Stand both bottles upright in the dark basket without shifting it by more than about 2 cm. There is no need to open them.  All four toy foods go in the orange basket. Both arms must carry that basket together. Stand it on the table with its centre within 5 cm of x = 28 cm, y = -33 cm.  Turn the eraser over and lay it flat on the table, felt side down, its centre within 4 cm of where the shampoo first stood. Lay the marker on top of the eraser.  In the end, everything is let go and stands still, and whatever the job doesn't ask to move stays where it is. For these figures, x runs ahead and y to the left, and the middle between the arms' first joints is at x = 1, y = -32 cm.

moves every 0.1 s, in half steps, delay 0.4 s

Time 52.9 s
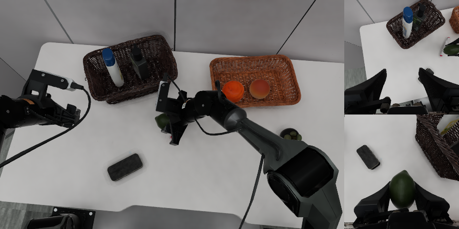C569 R500689317453588509521501598049 L432656314511591540596500473080

R644490584500568498490
R644492584502566500490
R644490586502566500490
R646488583502566500490
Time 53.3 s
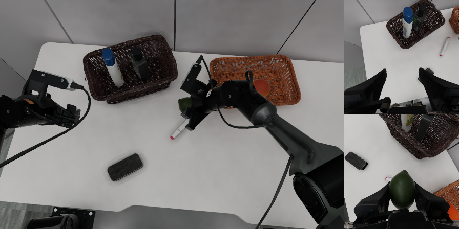C569 R521682328460589523553502584049 L432656314511591540596500473080

R646486583500568500490
R646488585502566498490
R646494583500566498490
R646506579496566498490
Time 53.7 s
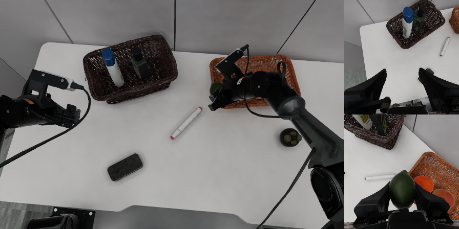C569 R545681340472590534581503559049 L432656314511591540596500473080

R645514577496566500490
R633542573496566500490
R622570567498566500490
R580604547498564500490
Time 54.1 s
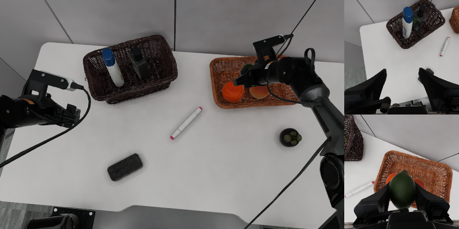C569 R570678354488590543597501524049 L432656314511591540596500473080

R545626530496560500490
R516606521500538500490
R500576518504518500490
R495542516506504497490
